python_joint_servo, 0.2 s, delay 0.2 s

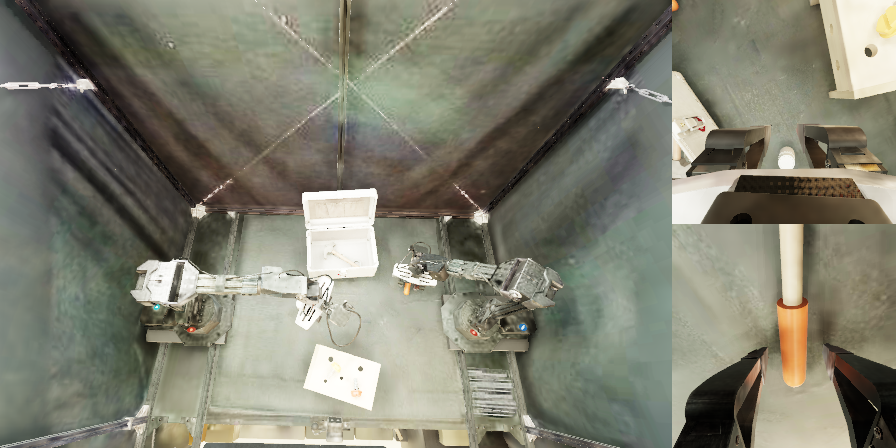R joints -37 -2 51 7 41 64, 127 -264 15, -7 2 -100, -26 -97 0, 44. L joints 2 4 8 -6 65 32, 1 49 181, -8 -22 -97, -88 47 -4, 26. Camera -175 8 1137, 44 0 -90, 2 -100 1
right.servo_j([-0.640, -0.029, 0.897, 0.116, 0.716, 1.109])
right.gripper.move(0.044)
left.servo_j([0.038, 0.072, 0.136, -0.099, 1.126, 0.560])
left.gripper.move(0.026)

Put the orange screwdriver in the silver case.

right.servo_j([-0.635, -0.026, 0.894, 0.120, 0.723, 1.108])
right.gripper.move(0.000)
left.gripper.move(0.027)
